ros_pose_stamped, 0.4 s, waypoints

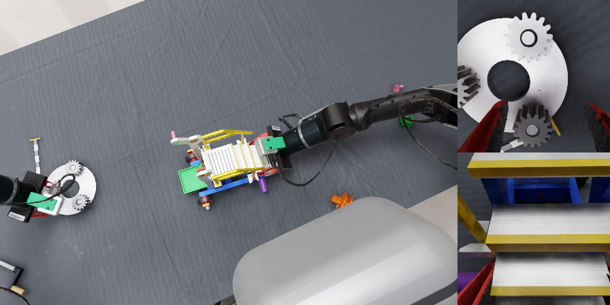R 357 -79 59, 13 78 -61, 99 -17 -1, 71. L 487 431 68, -12 -13 -98, -73 68 0, 59. Camera 217 68 923, 21 -10 -97, -44 -90 0
right_pose: {position: {x: 0.3570, y: -0.0793, z: 0.0587}, orientation: {x: -0.688, y: -0.576, z: -0.337, w: 0.287}}
right_gripper: {position: 0.0715}
left_pose: {position: {x: 0.4870, y: 0.4309, z: 0.0677}, orientation: {x: 0.398, y: -0.913, z: 0.034, w: 0.081}}
left_gripper: {position: 0.0590}

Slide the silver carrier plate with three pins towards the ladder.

right_pose: {position: {x: 0.3440, y: -0.0838, z: 0.0576}, orientation: {x: -0.707, y: -0.551, z: -0.349, w: 0.273}}
right_gripper: {position: 0.0312}
